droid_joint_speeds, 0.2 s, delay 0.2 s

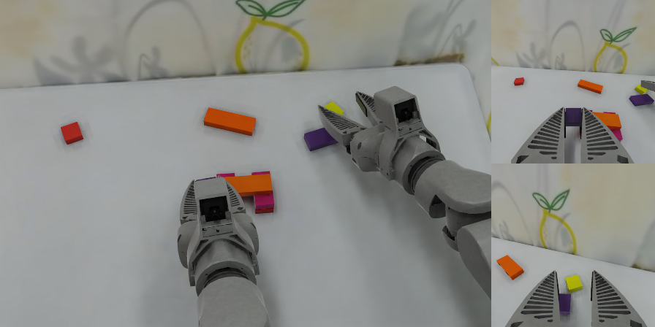R joints -59 -19 -5 -114 15 -43 7, 614 -177 58, 82 26 -50, 30 -95 0, 61. L joints 77 -5 32 -135 -4 53 40, 465 56 93, 81 7 -58, 9 -100 0, 29. Camera 68 36 880, 48 -4 -88, -9 -100 0

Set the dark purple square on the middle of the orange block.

[0.00, 0.00, 0.00, 0.00, 0.00, 0.00, 0.00, 0.48, -0.06, -0.03, -0.02, 0.19, -0.01, -0.09, -0.03, 0.85]
